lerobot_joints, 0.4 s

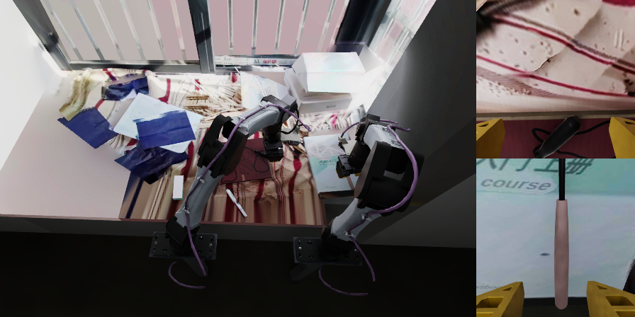R joints -19 95 60 -56 4 -29, 257 -329 60, -4 -6 -100, 17 -98 5, 41. L joints -38 133 111 -65 4 42, 359 -60 45, 1 -8 -100, -99 -17 1, 73. Camera -198 45 907, 51 2 -86, 4 -100 0
{"right_j1.pos": -18.7, "right_j2.pos": 95.4, "right_j3.pos": 60.3, "right_j4.pos": -55.7, "right_j5.pos": 3.9, "right_j6.pos": -28.5, "right_grip.pos": 44, "left_j1.pos": -37.9, "left_j2.pos": 132.8, "left_j3.pos": 110.6, "left_j4.pos": -64.5, "left_j5.pos": 3.6, "left_j6.pos": 42.4, "left_grip.pos": 78}

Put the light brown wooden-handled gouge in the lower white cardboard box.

{"right_j1.pos": -18.4, "right_j2.pos": 94.0, "right_j3.pos": 60.3, "right_j4.pos": -54.4, "right_j5.pos": 4.4, "right_j6.pos": -28.4, "right_grip.pos": 45, "left_j1.pos": -38.0, "left_j2.pos": 132.7, "left_j3.pos": 111.0, "left_j4.pos": -64.6, "left_j5.pos": 3.7, "left_j6.pos": 42.3, "left_grip.pos": 78}
